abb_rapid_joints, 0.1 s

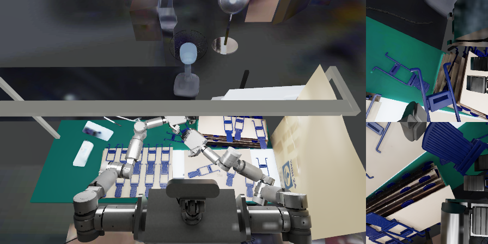R joints -69 94 -156 106 154 50 3, 467 -37 216, 28 -28 -92, -93 -30 -19, 76, tips -58 -48 147, -86 -145 147, -50 -143 139, -6 -90 64. L joints -135 -94 -84 44 -86 -61 -77, 582 42 240, 1 -1 -100, 73 -69 2, 77, tips -58 70 137, -73 154 129, -53 183 130, -11 105 33. Camera -133 18 1370, 55 2 -84, 1 -100 -1
T_ROB_R: MoveAbsJ [-68.8,94.3,-155.9,105.7,154.4,50.4,3.1], vmax, fine, tool0;
T_ROB_R: g_MoveTo 76.1;
T_ROB_R: Set_thumb [-57.9,-47.7,146.6];
T_ROB_R: Set_index [-86.3,-145.3,146.6];
T_ROB_R: Set_middle [-50.3,-143.3,139.0];
T_ROB_R: Set_ring [-5.7,-90.0,63.9];
T_ROB_L: MoveAbsJ [-134.7,-94.0,-83.6,44.3,-85.6,-60.9,-76.6], vmax, fine, tool0;
T_ROB_L: g_MoveTo 76.5;
T_ROB_L: Set_thumb [-58.1,70.3,137.2];
T_ROB_L: Set_index [-73.0,153.6,129.4];
T_ROB_L: Set_middle [-53.0,183.5,129.8];
T_ROB_L: Set_ring [-10.9,105.0,33.1];

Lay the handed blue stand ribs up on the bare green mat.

T_ROB_R: MoveAbsJ [-69.4,94.4,-154.9,105.9,155.6,49.5,2.2], vmax, fine, tool0;
T_ROB_R: g_MoveTo 74.6;
T_ROB_R: Set_thumb [-57.9,-47.1,146.8];
T_ROB_R: Set_index [-85.9,-144.6,146.5];
T_ROB_R: Set_middle [-50.2,-143.2,139.0];
T_ROB_L: MoveAbsJ [-134.3,-94.1,-83.1,45.5,-85.2,-60.2,-77.4], vmax, fine, tool0;
T_ROB_L: g_MoveTo 79.9;
T_ROB_L: Set_thumb [-57.9,70.5,137.0];
T_ROB_L: Set_index [-72.6,152.8,129.2];
T_ROB_L: Set_ring [-11.1,105.0,32.3];
